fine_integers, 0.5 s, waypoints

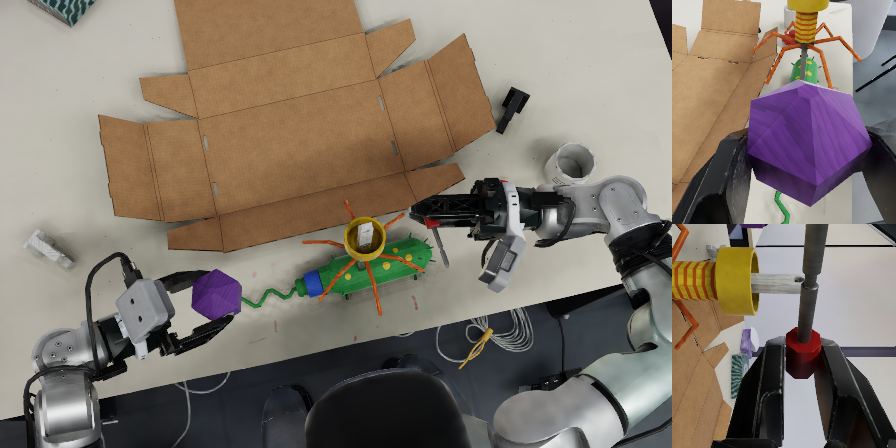R 266 -103 219, 21 98 0, 1 0 100, 14. L 235 142 166, 21 -91 -35, -97 -24 4, 53. Camera 76 37 933, 27 -6 -96, -23 -97 0
26615,-10335,21944,2373,21140,21133,1350,23525,14206,16634,16764,-12834,11322,5280

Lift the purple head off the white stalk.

26674,-10356,21954,2416,21162,21123,0,22906,16923,11066,16713,-12924,11543,1224
